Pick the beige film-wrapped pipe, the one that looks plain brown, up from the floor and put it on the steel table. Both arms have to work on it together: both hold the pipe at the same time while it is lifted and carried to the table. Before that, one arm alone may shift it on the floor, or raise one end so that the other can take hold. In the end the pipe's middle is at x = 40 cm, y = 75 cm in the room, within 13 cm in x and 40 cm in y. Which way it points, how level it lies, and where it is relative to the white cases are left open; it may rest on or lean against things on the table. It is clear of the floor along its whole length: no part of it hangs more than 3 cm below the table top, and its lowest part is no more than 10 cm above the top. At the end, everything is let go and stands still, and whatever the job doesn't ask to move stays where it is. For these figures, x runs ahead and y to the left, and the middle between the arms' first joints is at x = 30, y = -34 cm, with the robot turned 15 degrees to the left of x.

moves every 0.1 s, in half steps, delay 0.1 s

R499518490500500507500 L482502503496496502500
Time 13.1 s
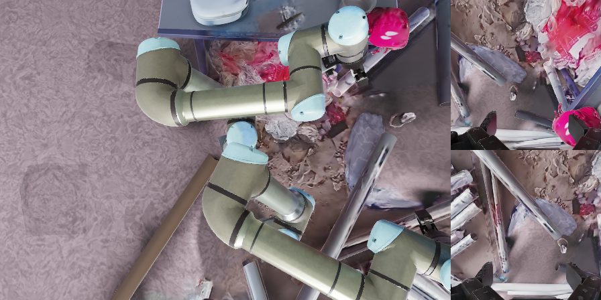C580 R646699224545588516470498595088 L605695349548587514472501596087

R498536480501500514500 L463504503493494508500
R492566463501502526500 L431512510486488512500
R487582452499502532500 L416516512482486515500
R470608433501502538500 L386530518478480517500
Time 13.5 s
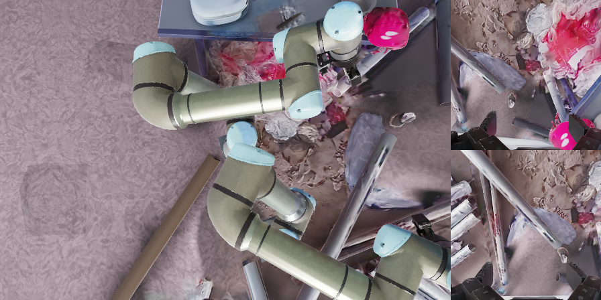C580 R645708218533593516471494595088 L594697350541591510465506594087

R460620422501502540500 L372538519475476518500
R444628415505506538494 L365552519474472517494
R438624416506506536494 L370558518474472517494
R429620416509508531488 L377564515475472515488
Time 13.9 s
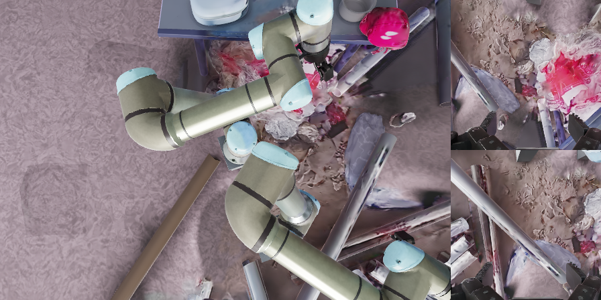C580 R637728205513598517475486596085 L574704353531595502452514586084

R428616417510508530493 L381566512476472513493
R421614418513510524486 L384572510476470509486
R418612418512510523492 L385574508477470507492
R413608420511510521486 L387578505477468507486
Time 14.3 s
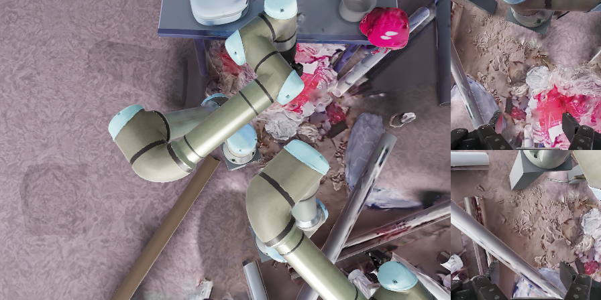C580 R621752188495597525485474596067 L549718356524597490433524571066

R409606422512510519493 L388580500477470507493
R401604424511510516486 L388586496478468505486
R400602426511510516492 L388588493476468504492
R393598429511510513486 L387590486477468503486
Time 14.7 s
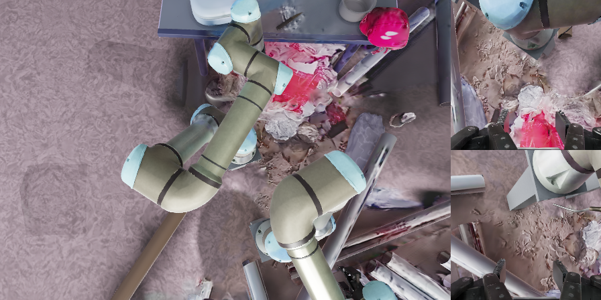C580 R604771174486594532495467594053 L528734355523595481420530552052

R390596434511512513493 L388590481477468503493
R383592442510512511486 L388590472480468502486
R381590445510512511493 L388590470478466501493
R376588451508512507486 L386592460479468499486
